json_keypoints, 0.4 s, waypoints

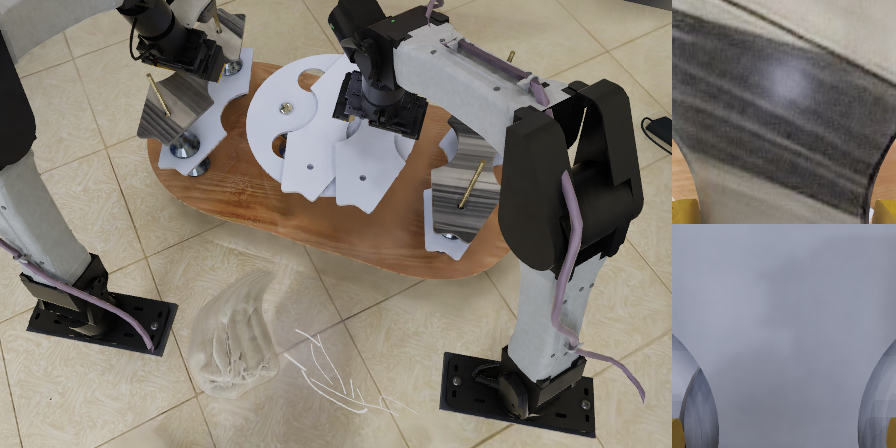R 363 -54 260, 32 2 -95, -10 -99 -6, 76. L 407 263 268, 27 -4 -96, -15 -99 0, 61. Camera -101 -75 875, 41 8 -91, 18 -98 -1
{"right": {"points": [323.6, -57.3, 373.6, 367.2, -6.9, 262.9, 357.9, -101.9, 257.4]}, "left": {"points": [374.4, 268.5, 383.3, 400.7, 223.6, 267.8, 413.1, 303.4, 267.9]}}

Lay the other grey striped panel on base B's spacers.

{"right": {"points": [323.7, -59.2, 363.9, 364.3, -8.3, 252.3, 354.9, -103.4, 246.5]}, "left": {"points": [369.9, 266.6, 380.6, 400.8, 227.5, 266.0, 411.5, 296.6, 266.6]}}
